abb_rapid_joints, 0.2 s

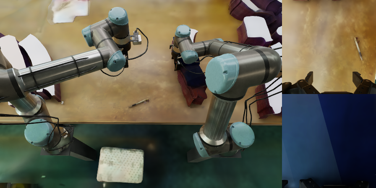R joints 103 -69 112 -133 -90 -85, 498 -220 42, 0 0 -100, -99 -14 0, 87. L joints 31 -83 97 -104 -90 -156, 393 81 242, 0 0 -100, -99 -12 0, 88. Camera -194 -20 1095, 41 2 -91, 1 -100 -1
T_ROB_R: MoveAbsJ [103.2,-68.7,111.7,-133.1,-90.3,-84.9], vmax, fine, tool0;
T_ROB_R: g_MoveTo 87.2;
T_ROB_L: MoveAbsJ [31.3,-82.7,96.9,-104.4,-89.9,-155.5], vmax, fine, tool0;
T_ROB_L: g_MoveTo 87.6;

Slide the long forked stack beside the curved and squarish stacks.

T_ROB_R: MoveAbsJ [100.8,-70.3,114.0,-133.8,-89.8,-86.9], vmax, fine, tool0;
T_ROB_R: g_MoveTo 87.1;
